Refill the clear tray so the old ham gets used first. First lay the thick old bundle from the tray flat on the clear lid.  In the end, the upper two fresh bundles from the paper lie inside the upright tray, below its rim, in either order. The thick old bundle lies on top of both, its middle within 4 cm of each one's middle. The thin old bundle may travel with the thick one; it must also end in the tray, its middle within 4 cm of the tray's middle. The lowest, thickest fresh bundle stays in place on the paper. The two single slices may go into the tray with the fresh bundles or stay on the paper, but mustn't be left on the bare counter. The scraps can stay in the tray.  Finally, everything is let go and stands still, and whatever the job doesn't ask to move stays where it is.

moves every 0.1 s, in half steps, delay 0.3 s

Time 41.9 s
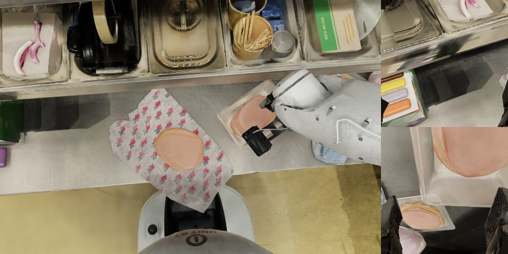C580 R568672291517598511439502580090e590554237 L387615273528529592596498472120e399657175

R614502524500494504500
R593502518500494502500e509496485
R575502516502496500500e484482497
R555498509
R538498505500498500500
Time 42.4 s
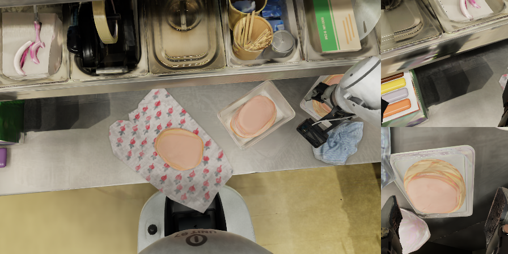C580 R598673297514598512431501573090e611562230 L387615273528529592596498472120e399657175

R514498503
R506498502e488492505
Re488492505
hold
hold
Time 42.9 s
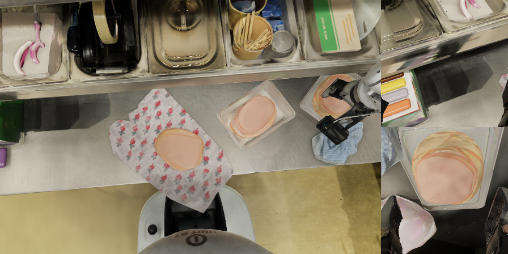C580 R608673300514598513430500571090e610560229 L387615273528529592596498472120e399657175

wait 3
R502514500500502500500
R502526500
R500552500500504500500
R500570504500506500500e499532542
R498570500e497532542
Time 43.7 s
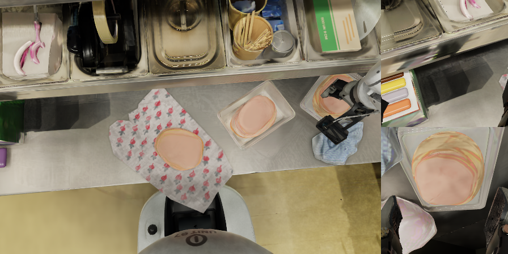C580 R608674300514598513430501571090e608560231 L387615273528529592596498472120e399657175

R500558498
R498540500
R498530500
R498514502500500500470
R498504502500500500470
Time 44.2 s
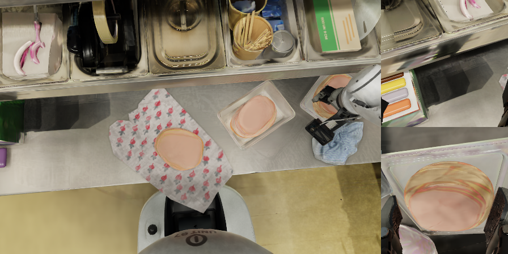C580 R609688300515598513432501573090e609567238 L387615273528529592596498472120e399657175

R498500502500500500480
R498500502500500500485
R498500502500500500485
R498500500500500500486
hold
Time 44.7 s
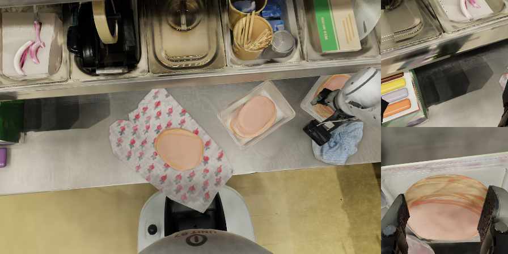C580 R609691300515598512432501574075e609568239 L387615273528529592596498472120e399657175

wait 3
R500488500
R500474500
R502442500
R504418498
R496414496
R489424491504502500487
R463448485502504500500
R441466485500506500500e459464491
